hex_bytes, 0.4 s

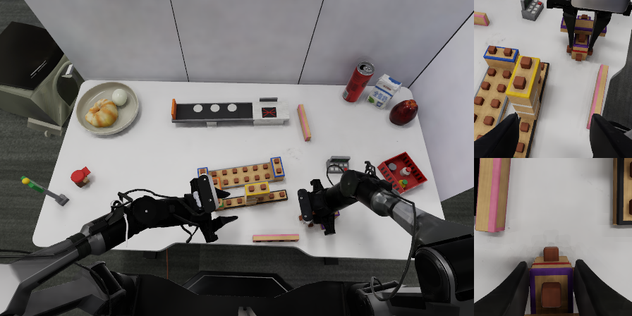R 189 806 198, -30 95 -5, -15 1 99, 31. L -29 678 185, 73 64 24, 31 0 -95, 51. Camera 859, -1 91 42, 100 1 0

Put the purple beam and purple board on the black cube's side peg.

7FE8118007FB8077FF8C58008008008008008007AE
